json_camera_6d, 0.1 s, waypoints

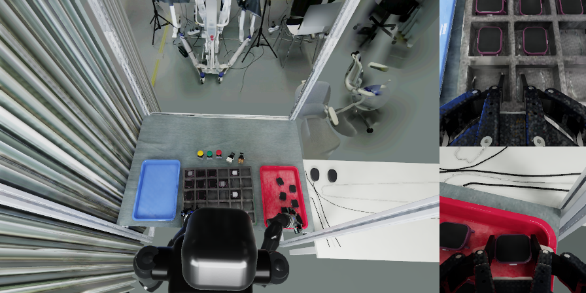R 459 420 1210, 69 19 70, 24 85 -46, 52. L -146 355 1218, -2 -11 99, 100 -1 2, 25. Camera 1283, 1 -48 -88
{"right": {"position": [0.459, 0.420, 1.210], "rotation": [0.688, -0.484, -0.541, 0.238, 0.854, -0.462], "gripper": 0.052}, "left": {"position": [-0.146, 0.355, 1.218], "rotation": [-0.009, -0.993, -0.114, 1.000, -0.012, 0.020], "gripper": 0.025}}

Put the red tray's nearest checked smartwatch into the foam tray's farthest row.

{"right": {"position": [0.459, 0.421, 1.211], "rotation": [0.690, -0.482, -0.540, 0.237, 0.855, -0.461], "gripper": 0.012}, "left": {"position": [-0.145, 0.356, 1.219], "rotation": [-0.014, -0.994, -0.109, 1.000, -0.017, 0.019], "gripper": 0.000}}
